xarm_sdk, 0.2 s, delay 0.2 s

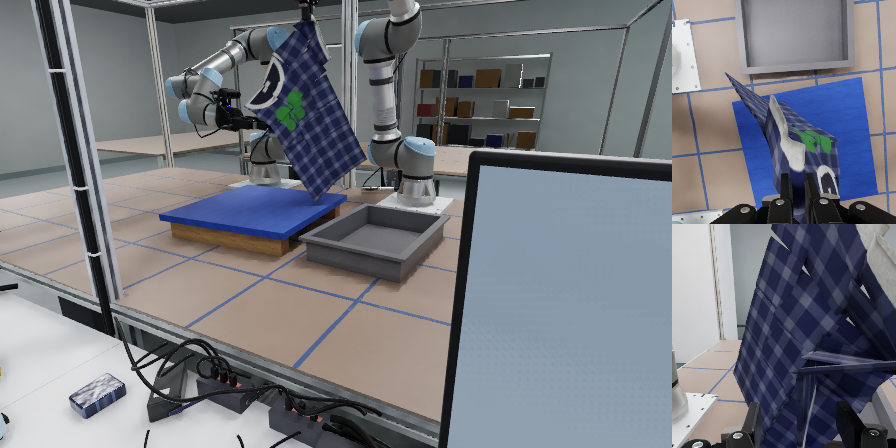R 441 6 322, -14 98 -14, 99 14 1, 58. L 434 152 623, -1 0 -100, 100 -10 -1, 12. Camera 1451 774 411, -84 -44 -31, -46 89 0
right.set_servo_cartesian([440.6, 5.6, 321.5, 177.2, -82.1, 101.1])
right.set_gripper_position(558)
left.set_servo_cartesian([434.2, 152.0, 622.8, -179.6, 0.2, 84.5])
left.set_gripper_position(112)

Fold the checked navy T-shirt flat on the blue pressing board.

right.set_servo_cartesian([440.0, 7.2, 322.6, 174.5, -82.2, 103.8])
right.set_gripper_position(174)
left.set_servo_cartesian([434.2, 152.1, 622.8, -179.4, 0.2, 84.6])
left.set_gripper_position(0)
